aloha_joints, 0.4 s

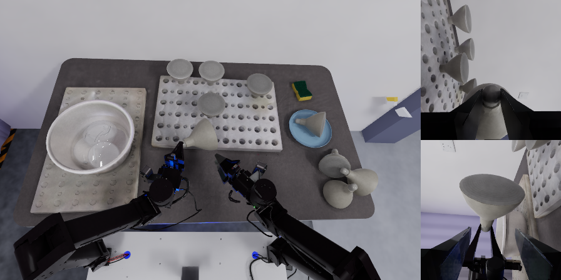R joints 35 62 18 44 -8 85, 278 -82 211, 73 69 -2, 3 -6 -100, 57. L joints -55 85 35 49 -42 -89, 320 39 220, 97 -24 -2, 1 -2 100, 23. Camera 2 -2 925, 44 -7 -90, -2 -100 7
[-0.969, 1.476, 0.615, 0.855, -0.726, -1.557, 0.25, 0.619, 1.088, 0.313, 0.763, -0.146, 1.475, 0.62]

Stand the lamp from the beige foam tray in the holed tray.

[-0.999, 1.550, 0.641, 0.921, -0.754, -1.556, 0.00, 0.667, 1.071, 0.294, 0.782, -0.101, 1.525, 0.63]
